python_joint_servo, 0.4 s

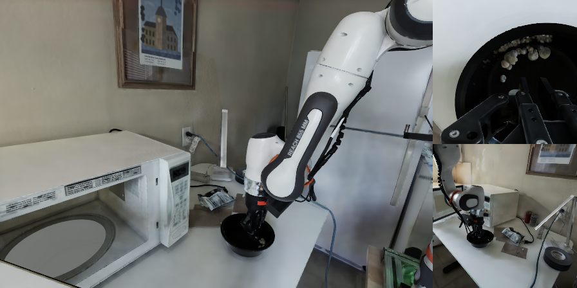R joints 10 15 -8 -148 -5 164 9, 438 3 47, 0 -5 -100, 7 100 -5, 18. Camera 197 563 522, 58 -77 -27, -79 -61 6
arm.servo_j([0.167, 0.269, -0.146, -2.582, -0.087, 2.860, 0.163])
arm.gripper.move(0.018)

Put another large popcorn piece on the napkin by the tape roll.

arm.servo_j([0.170, 0.267, -0.143, -2.598, -0.069, 2.866, 0.177])
arm.gripper.move(0.019)
